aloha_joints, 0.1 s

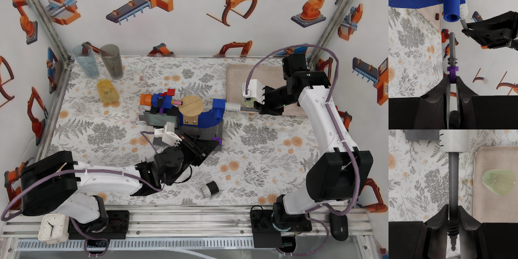R joints 3 87 82 -66 -29 -81, 327 -238 206, 26 50 -83, 96 -10 25, 12. L joints -70 82 33 40 -31 -80, 202 -71 204, 78 -61 -14, -2 -25 97, 8. Camera -172 7 954, 49 -2 -87, -1 -100 2
[-1.222, 1.423, 0.575, 0.696, -0.534, -1.404, 0.08, 0.054, 1.515, 1.437, -1.154, -0.504, -1.407, 0.13]

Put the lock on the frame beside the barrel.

[-1.223, 1.421, 0.575, 0.691, -0.533, -1.402, 0.00, 0.070, 1.513, 1.440, -1.143, -0.501, -1.392, 0.00]
